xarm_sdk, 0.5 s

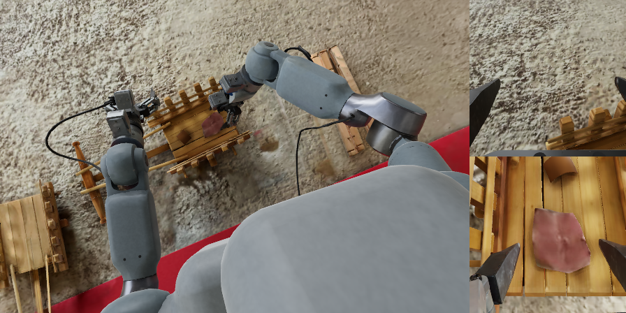R 445 13 92, -10 51 -85, 99 15 -2, 75. L 550 217 240, 82 -12 -56, -14 -99 1, 101. Camera 108 58 1191, 18 -6 -98, -31 -95 0
right.set_servo_cartesian([445.2, 13.2, 92.1, -178.5, -31.3, 98.1])
right.set_gripper_position(632)
left.set_servo_cartesian([549.5, 217.2, 240.1, 179.0, -55.6, -7.1])
left.set_gripper_position(850)

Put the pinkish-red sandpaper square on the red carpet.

right.set_servo_cartesian([442.7, 27.0, 64.1, -177.0, -32.1, 95.6])
right.set_gripper_position(627)
